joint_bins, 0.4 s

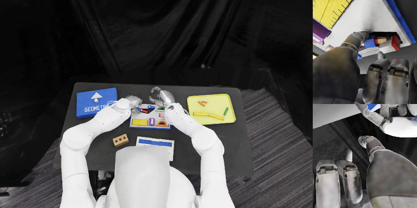R joints 75 -10 -32 41 -25 -36 20, 643 -2 105, 37 78 -50, -93 33 -17, 29, tips -45 -78 198, -43 -113 198, -22 -77 99, -3 -78 93, 16 -85 82. L joints 84 -22 -28 57 -76 1 -9, 583 82 25, 0 -14 -99, 100 -3 1, 37, tips -50 70 198, -52 117 198, -28 75 100, -8 77 94, 9 86 86. Camera 78 -28 1154, 43 -1 -90, -1 -100 0

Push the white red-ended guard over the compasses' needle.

128 128 128 128 128 128 128 84 128 128 128 128 128 128 128 128 128 128 128 128 128 128 128 128 128 128 128 128 128 128 126 128 127 128 128 128 128 128 128 128 128 128 128 128 128 128
